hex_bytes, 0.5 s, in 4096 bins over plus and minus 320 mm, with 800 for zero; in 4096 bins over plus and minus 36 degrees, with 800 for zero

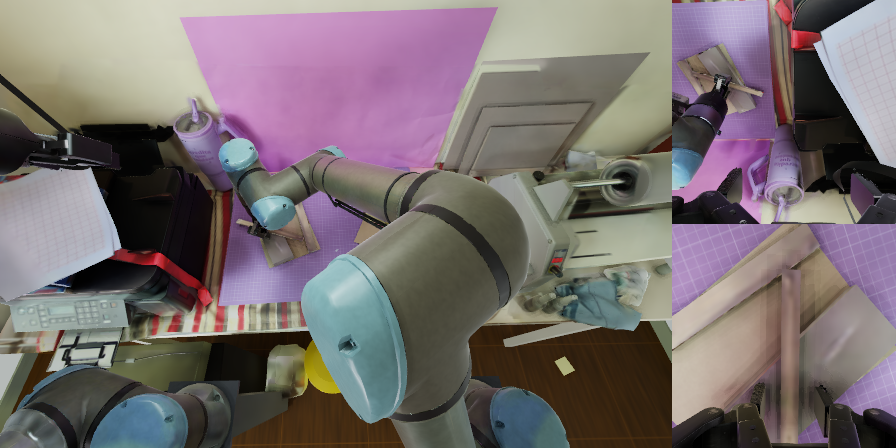R -200 740 405, -1 100 0, -30 0 -95, 42. L -384 334 298, -1 86 50, -100 0 -2, 87. Camera 779, 0 87 49, 100 0 0

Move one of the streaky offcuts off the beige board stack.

8017FF812800800800826800800800800800800019
